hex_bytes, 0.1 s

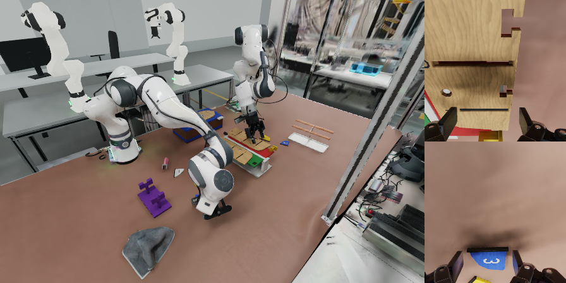R -42 760 603, -23 85 48, -90 -1 -43, 66. L 278 662 955, 33 87 -35, 73 0 69, 78. Camera 775, 0 58 82, 100 0 0

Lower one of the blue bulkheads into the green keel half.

800800800800800800383800800800800800800157
